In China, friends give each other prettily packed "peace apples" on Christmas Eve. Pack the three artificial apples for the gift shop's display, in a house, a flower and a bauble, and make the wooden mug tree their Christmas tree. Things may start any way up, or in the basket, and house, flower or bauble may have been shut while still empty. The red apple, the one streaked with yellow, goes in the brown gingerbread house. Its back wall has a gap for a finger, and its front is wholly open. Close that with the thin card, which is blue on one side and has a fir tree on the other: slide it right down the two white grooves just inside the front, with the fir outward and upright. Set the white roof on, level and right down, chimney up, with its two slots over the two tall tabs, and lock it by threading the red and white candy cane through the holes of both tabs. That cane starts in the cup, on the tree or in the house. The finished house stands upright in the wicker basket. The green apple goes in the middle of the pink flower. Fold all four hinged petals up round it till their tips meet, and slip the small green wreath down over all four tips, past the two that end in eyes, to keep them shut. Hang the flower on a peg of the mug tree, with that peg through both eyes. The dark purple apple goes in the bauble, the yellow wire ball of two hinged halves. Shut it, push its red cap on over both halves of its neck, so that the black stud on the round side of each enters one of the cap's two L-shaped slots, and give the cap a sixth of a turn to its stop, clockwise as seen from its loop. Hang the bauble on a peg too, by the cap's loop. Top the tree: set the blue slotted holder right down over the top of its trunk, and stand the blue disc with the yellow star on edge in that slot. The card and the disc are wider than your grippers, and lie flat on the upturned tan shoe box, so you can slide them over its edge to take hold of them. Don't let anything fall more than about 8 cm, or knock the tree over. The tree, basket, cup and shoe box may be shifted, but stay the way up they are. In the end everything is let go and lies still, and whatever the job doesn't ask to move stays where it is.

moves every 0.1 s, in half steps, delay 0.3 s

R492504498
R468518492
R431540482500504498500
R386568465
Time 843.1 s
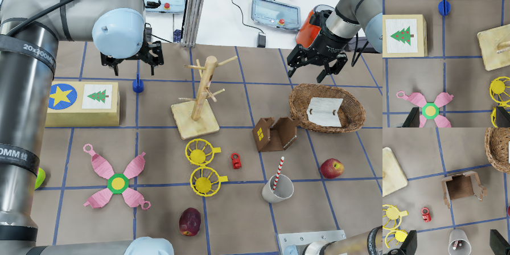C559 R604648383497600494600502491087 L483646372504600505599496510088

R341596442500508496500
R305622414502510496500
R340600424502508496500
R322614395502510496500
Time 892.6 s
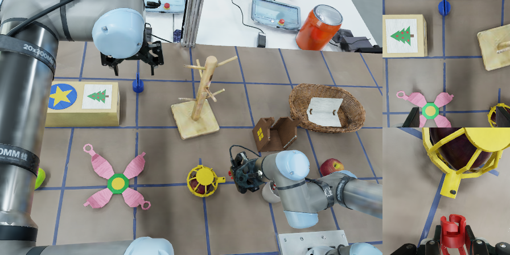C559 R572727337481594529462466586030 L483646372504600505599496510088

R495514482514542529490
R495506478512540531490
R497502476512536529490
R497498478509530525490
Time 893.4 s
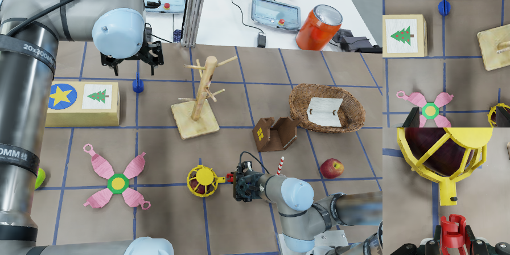C559 R570729334472584546499452588030 L483646372504600505599496510088

hold
hold
hold
hold
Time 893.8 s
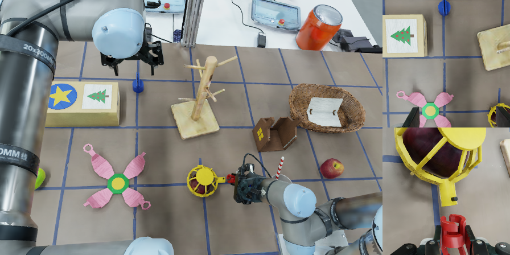C559 R570729333472583547502452587030 L483646372504600505599496510088

R494502498
R490502497
R484502495
R482502495
R482500495
R484500497
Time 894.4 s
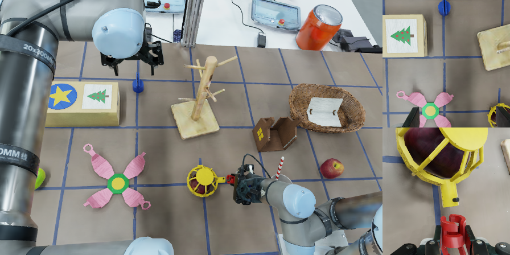C559 R569729332472584547502452588030 L483646372504600505599496510088

R484500497
R486500499
R488500499
R492500500
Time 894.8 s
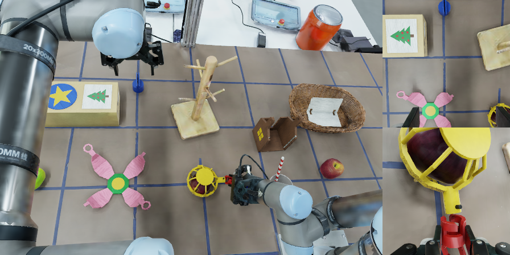C559 R567730332472584547502452588030 L483646372504600505599496510088

R496494500500500496490
R498488500502500492490
R500488502502500494490
R500488502
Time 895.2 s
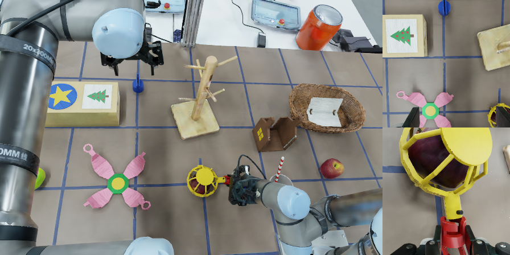C559 R566730332472584547502452588030 L483646372504600505599496510088

R496490502503500488490
R494492502503500478490
R492492502504500470490
R492492500504500464490
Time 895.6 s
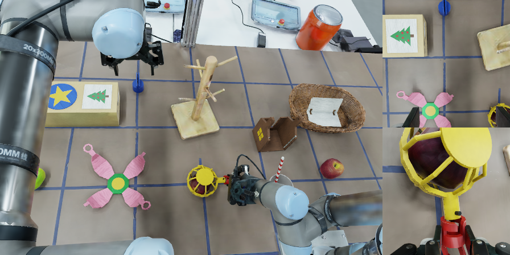C559 R566729332475584547500451587030 L483646372504600505599496510088

R490492499504500468490
R488494499504500474490
R486496499503500478490
R488498499503500484490
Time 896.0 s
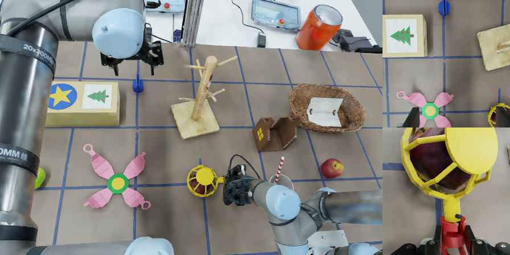C559 R566728332485586548494450587030 L483646372504600505599496510088

R488498499503500490490
R488500499502500494490
R488500499
R490500499
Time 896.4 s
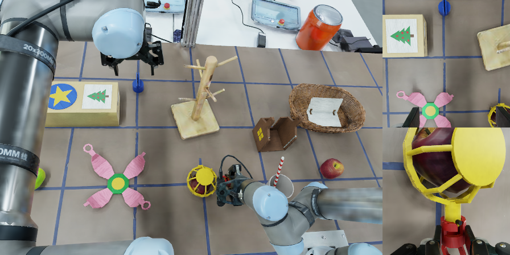C559 R564728331493587550490450586030 L483646372504600505599496510088

R490500499
R490500499
R492500500
R492500500
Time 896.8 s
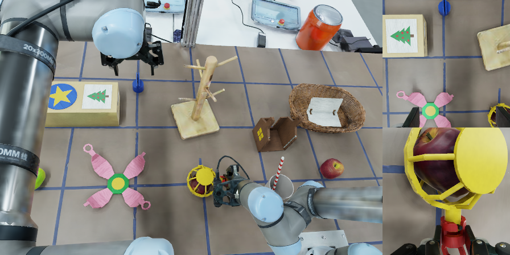C559 R563728331494586550489449586030 L483646372504600505599496510088

R494500502
R492500502
R492500502
R492500500
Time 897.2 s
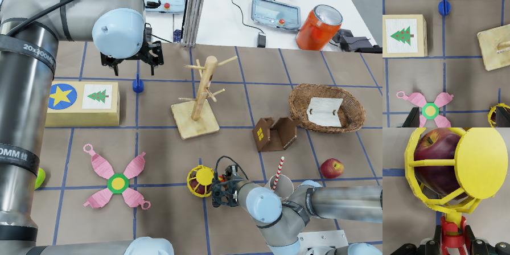C559 R562728331494586550489449586030 L483646372504600505599496510088

R492500500
R492500500
R494500500
R494498500
